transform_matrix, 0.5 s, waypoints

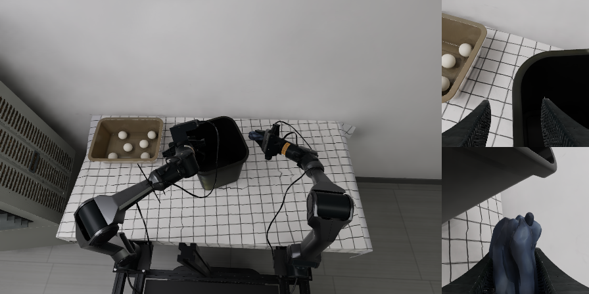R 432 -163 192, 63 69 -35, 58 -12 80, 27. L 351 116 262, 71 22 -67, 33 -94 5, 41. Camera -103 -43 1026, 50 3 -87, 4 -100 -1
right matrix: -0.514 0.582 0.630 0.432 0.710 -0.122 0.693 -0.163 0.480 0.804 -0.350 0.192; gripper: 0.027
left matrix: 0.624 0.333 0.707 0.351 0.257 -0.942 0.217 0.116 0.738 0.046 -0.673 0.262; gripper: 0.041

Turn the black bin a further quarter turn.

right matrix: -0.513 0.582 0.631 0.432 0.711 -0.124 0.692 -0.163 0.481 0.803 -0.350 0.192; gripper: 0.000
left matrix: 0.643 0.383 0.663 0.350 0.296 -0.923 0.246 0.114 0.706 0.038 -0.707 0.223; gripper: 0.042
